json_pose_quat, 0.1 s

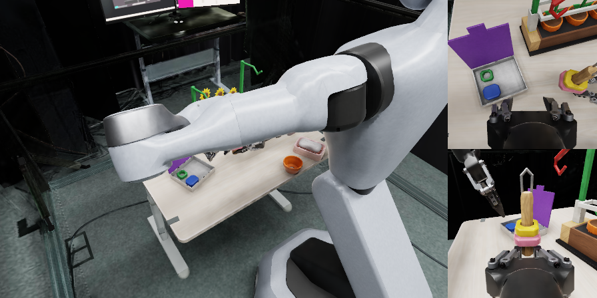R 411 123 66, 26 90 -34, 96 -28 -1, 22. L 375 226 116, 38 -7 -92, -4 -100 6, 62. Camera -252 611 825, 62 -41 -67, -56 -83 -1
{"right": {"position": [0.411, 0.123, 0.066], "rotation": [0.347, -0.656, -0.491, -0.457], "gripper": 0.022}, "left": {"position": [0.375, 0.226, 0.116], "rotation": [0.031, 0.980, -0.013, 0.196], "gripper": 0.062}}

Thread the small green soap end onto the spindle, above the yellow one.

{"right": {"rotation": [0.347, -0.655, -0.491, -0.457], "gripper": 0.000}, "left": {"position": [0.382, 0.245, 0.108], "rotation": [0.026, 0.979, 0.011, 0.202], "gripper": 0.063}}
